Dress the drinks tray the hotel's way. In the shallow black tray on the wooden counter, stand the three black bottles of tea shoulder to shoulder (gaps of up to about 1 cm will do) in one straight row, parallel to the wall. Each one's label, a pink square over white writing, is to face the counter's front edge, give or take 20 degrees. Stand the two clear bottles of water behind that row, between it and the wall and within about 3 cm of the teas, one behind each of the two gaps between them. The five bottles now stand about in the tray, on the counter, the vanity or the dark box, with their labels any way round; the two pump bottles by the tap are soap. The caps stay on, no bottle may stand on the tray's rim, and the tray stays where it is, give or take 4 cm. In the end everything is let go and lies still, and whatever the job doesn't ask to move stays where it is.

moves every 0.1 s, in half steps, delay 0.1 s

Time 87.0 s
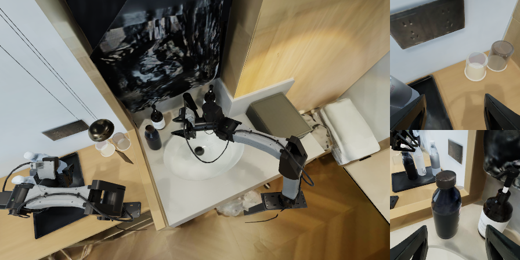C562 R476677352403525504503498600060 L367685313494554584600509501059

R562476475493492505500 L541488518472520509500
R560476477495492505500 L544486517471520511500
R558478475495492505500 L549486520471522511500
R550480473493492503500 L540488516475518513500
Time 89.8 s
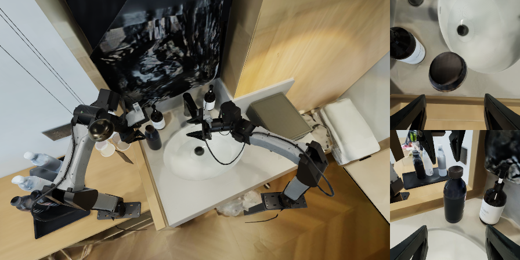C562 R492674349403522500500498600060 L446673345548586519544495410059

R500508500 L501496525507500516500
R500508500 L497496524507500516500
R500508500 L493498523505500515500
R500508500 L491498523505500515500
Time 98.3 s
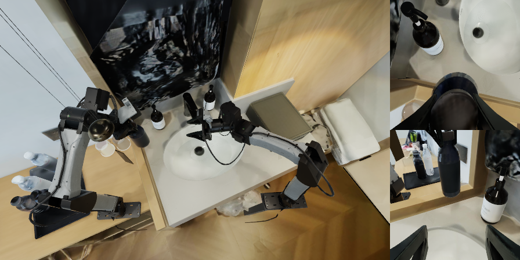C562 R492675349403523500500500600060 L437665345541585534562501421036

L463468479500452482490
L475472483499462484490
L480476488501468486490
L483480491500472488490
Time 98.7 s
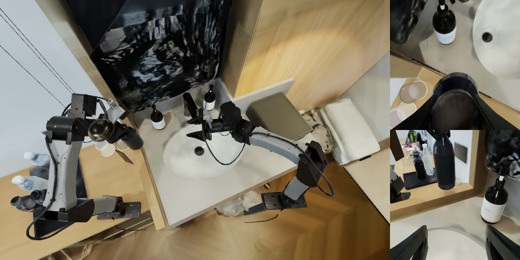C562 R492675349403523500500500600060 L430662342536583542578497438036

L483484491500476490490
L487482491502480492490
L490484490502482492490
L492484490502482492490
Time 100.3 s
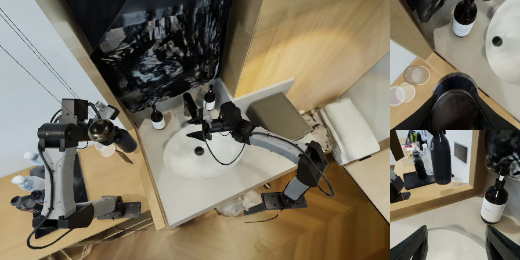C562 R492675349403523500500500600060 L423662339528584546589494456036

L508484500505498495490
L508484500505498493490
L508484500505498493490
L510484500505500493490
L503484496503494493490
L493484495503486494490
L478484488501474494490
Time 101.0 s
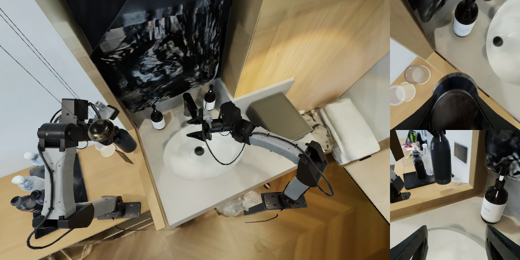C562 R492675349403523500500500600060 L423662339528584546590494457036

L467484483501464496490
L456486477500456498490
L450488476498450498490
L444494475498446500490
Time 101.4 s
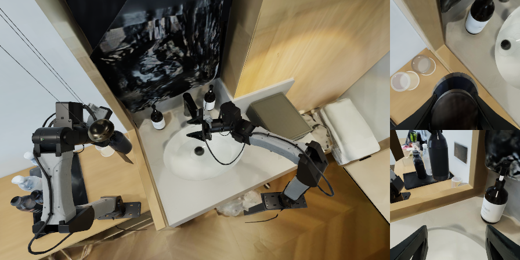C562 R492675349403523500500500600060 L417661336519585549596494472036

L443496477498444500490
L443498477498442500490
L444500475498442500490
L446502475500440500490
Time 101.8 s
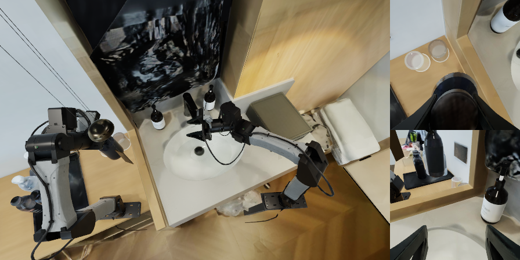C562 R492675349403523500500500600060 L409662331505587549600495499036

L446504473502440500490
L446506473502440500490
L446506473502438500490
L446506475504438503490
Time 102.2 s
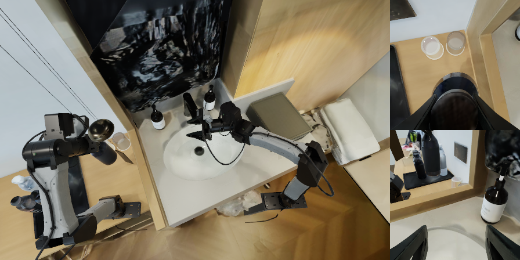C562 R492675349403523500500500600060 L401664327492588547597495526036

L446508475504438503490
L444508473504438503490
L444506473504436503490
L444508473503438505490
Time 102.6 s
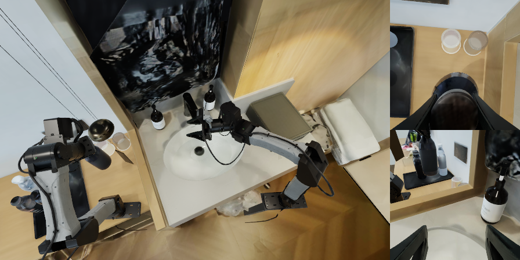C562 R492675349403523500500500600060 L394667322479589541586496551036

L445508471503438505490
L445508469503438507490
L445508469505436507490
L447510467505436507490
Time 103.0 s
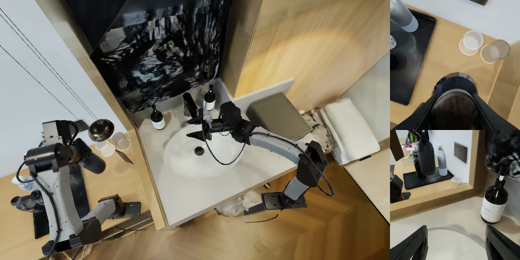C562 R492675349403523500500500600060 L388670318468589533568497573036

L447510467502436509490
L447508467502438511490
L445510467502436511490
L445512467500436510490
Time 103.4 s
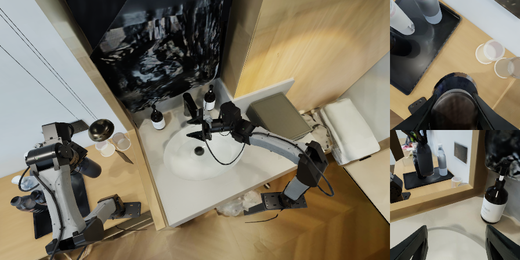C562 R492675349403523500500500600060 L382674313460589522545498589036

L447514469500438512490
L447518471498438512490
L447520471496438511490
L447518471495438513490
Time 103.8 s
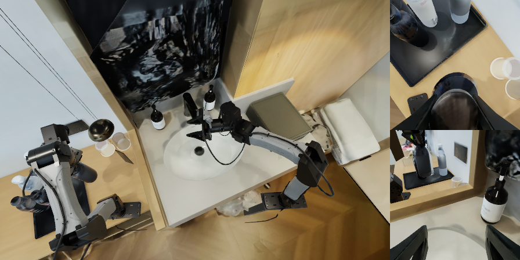C562 R492675349403523500500500600060 L376678308456589508517500598036

L448516472497438516490
L449514468497438516490
L452512466497438516490
L454510466497438516490
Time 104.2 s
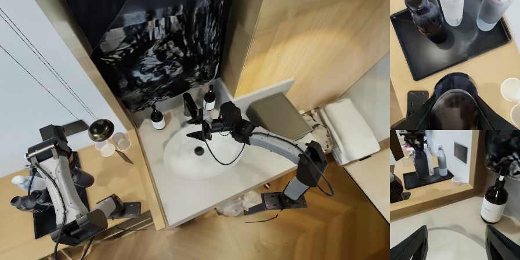C562 R492675349403523500500500600060 L371683303456589493489503599036

L456510465497440516490
L458510463495440515490
L459510459495440515490
L461510460493440515490
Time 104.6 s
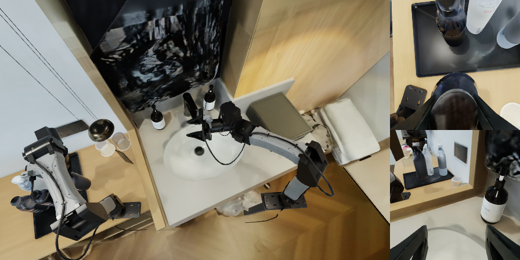C562 R492675349403523500500500600060 L367687299459589480460502592036

L463512458491442515490
L463512458491442515490
L463514458491442515490
L464516464489452514490
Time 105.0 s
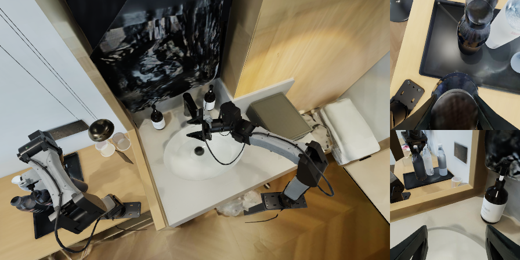C562 R492675349403523500500500600060 L363690294466589469436502576036

L467518471489462512490
L470516478489472512490
L471512482489478512490
L476508487490484510490
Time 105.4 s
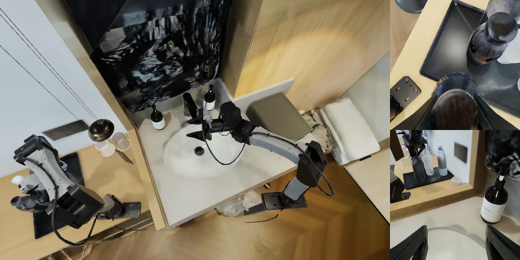C562 R492675349403523500500500600060 L360695291472588462422503563036

L479506492492490509490
L480506496494492509490
L482506497495494507490
L486504497495496505490
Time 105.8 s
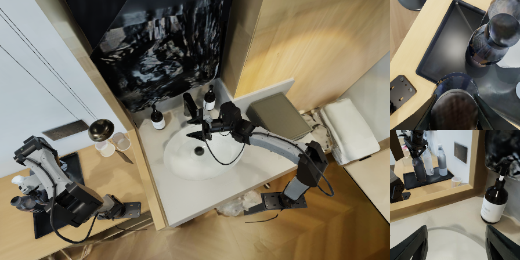C562 R492675349403523500500500600060 L358697291473588462420501560036

L490502500497496504490
L492500498497496504490
L491498496495496503490
L489498496495496505490
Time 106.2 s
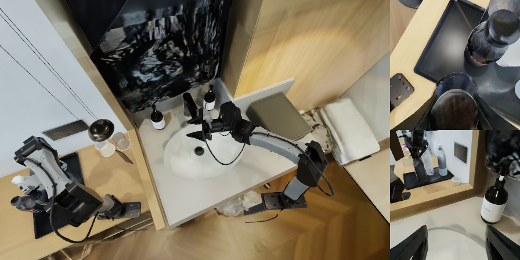C562 R492675349403523500500500600060 L358698292474589463420501559036

L489496494493496505490
L489496494493498505490
L489496494493498505490
L489496494493498505490
L489496494493496505490
L489496494493496507490
L489496494493498507490
L491494494495498507490
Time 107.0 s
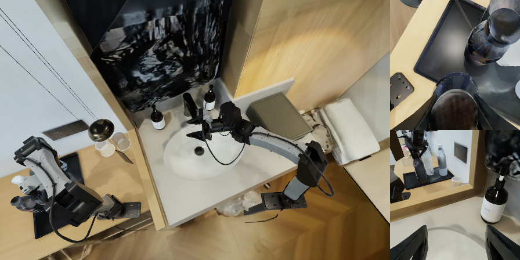C562 R492675349403523500500500600060 L358698292474589463419501559035

L491494494493498507490
L491494494493498507490
L482508497495506507490
L466536497495518507490
L462544495493526505490
L480522486489522502490
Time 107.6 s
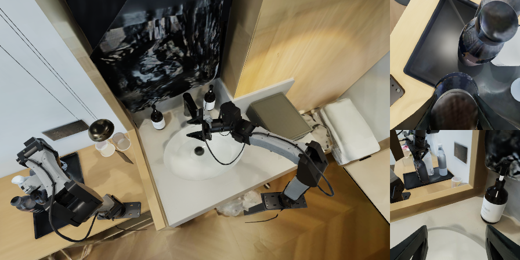C562 R492675349403523500500500600060 L355702293470589466421497562036

L494512487488514500490
L496510489488506498490
L496510489488502498490
L496510489488502498490
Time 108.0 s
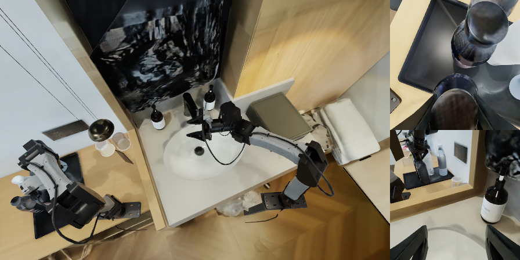C562 R492675349403523500500500600060 L353703293467589468426496567036

L498510489488502498490
L498510489488502498490
L498510489488502498490
L496510489488502498490
L498510489488502498490
L498510489490502498490
L498510489490502498490
L498510489490502498490
L498510489490500498490
L498510487490500498490
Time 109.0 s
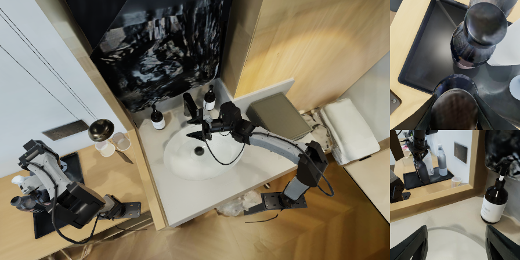C562 R492675349403523500500500600060 L353703293466589468426497567035

L499514485488500498490
L499514485487500495490
L501514486487500495490
L500514488489500496490
L500514488489500496490
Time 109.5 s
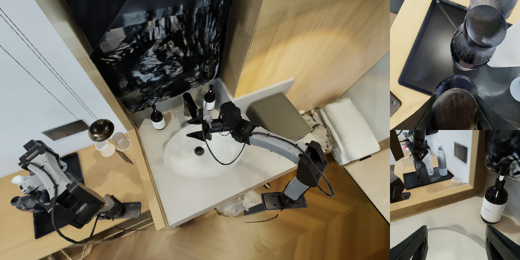C562 R492675349403523500500500600060 L353703293466588467426497568035

L502514488489500496490
L502514488489500496490
L502514488491500496490
L502514490491500496490
L502512490491500494490
L504512491491500494490
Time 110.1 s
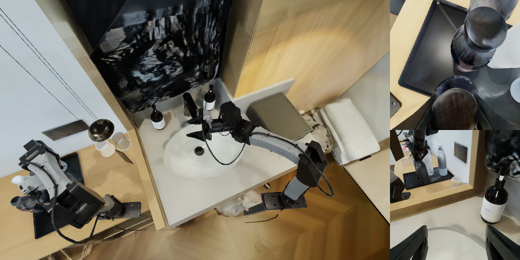C562 R492675349403523500500500600060 L353703292466588466426497568035

L502512490491500494490
L502512492491500494490
L502512492491500494490
L502512492491500494490
L502512492491500494490
L502512492493500495490
L503512493493500495490
L505512495495500495490
L507510497497500495490
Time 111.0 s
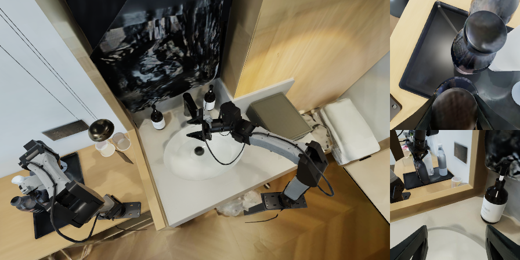C562 R492675349403523500500500600060 L352703292465587464426499567035

L507510497497500495490
L507510497497500493490
L507510497497500493490
L509510498
L509510498
L509510498
L509510498
L509508498499506494490
L513500498501520494490
L514492501501536494490
L520484502501552494490
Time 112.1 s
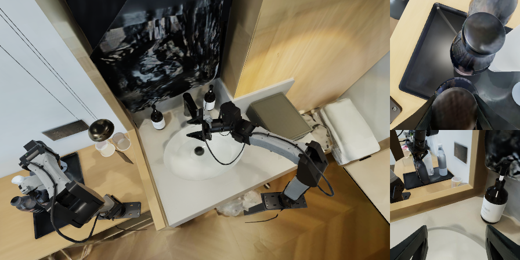C562 R492675349403523500500500600060 L352703291464586464428499570035

L520478504503556494490
L515476509505548497490
L506476511506532501490
L497476514507518505490
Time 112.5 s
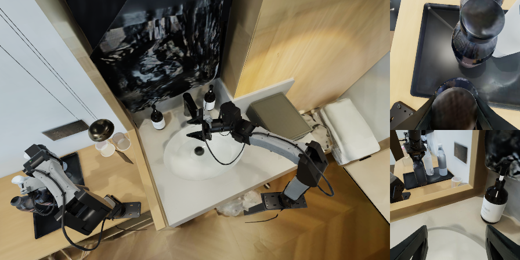C562 R492675349403523500500500600060 L355703290462588471446504584035

L494478511509510508490
L494478509509506508490
L496478509509504508490
L496478509511504508490
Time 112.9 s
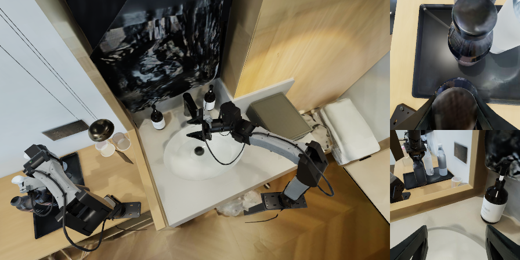C562 R492675349403523500500500600060 L355703290462588472450505586035

L496478509511504508490
L496478509511504508490
L496478509510502510490
L496478509510502510490
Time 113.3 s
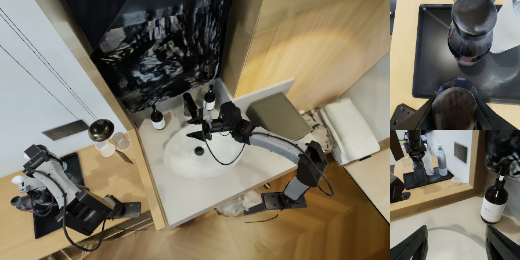C562 R492675349403523500500500600060 L355703290462588473451505587035

L495478507508502510490
L495480507506500509490
L493480507506500509490
L493480507506500509490
